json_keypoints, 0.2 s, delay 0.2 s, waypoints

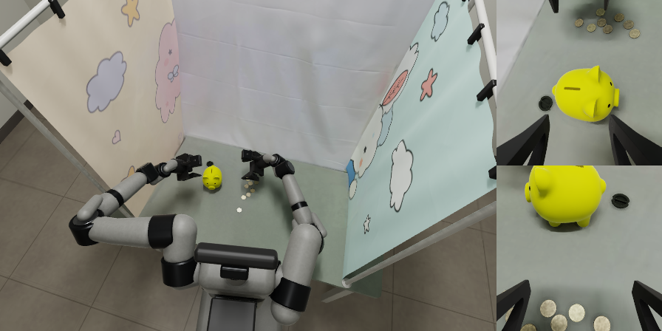R 511 26 92, -3 75 -66, 100 6 3, 88. L 446 218 175, 33 -60 -73, -94 -21 -26, 50. Camera -147 -32 1242, 51 3 -86, 8 -100 1
{"right": {"points": [513.7, -64.4, 171.3, 456.5, 22.7, 90.8, 564.7, 28.9, 93.6]}, "left": {"points": [405.7, 290.1, 261.9, 412.9, 210.8, 165.6, 478.6, 225.1, 184.0]}}

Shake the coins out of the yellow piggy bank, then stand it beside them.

{"right": {"points": [513.2, -64.6, 170.5, 455.6, 23.5, 91.0, 565.1, 29.1, 93.4]}, "left": {"points": [403.6, 287.4, 260.7, 408.8, 208.0, 164.2, 475.4, 223.0, 181.1]}}
